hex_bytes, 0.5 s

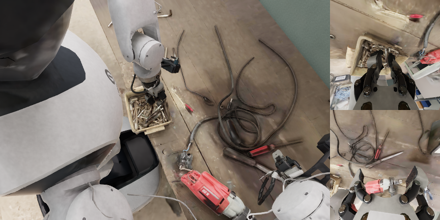R 334 555 30, 44 82 36, 65 -1 -76, 120. L -23 719 283, 15 96 -22, 73 -26 -63, 13. Camera 775, 0 94 33, 100 0 0

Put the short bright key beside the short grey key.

8008008008008008000007FD80E88B8057F8804E56
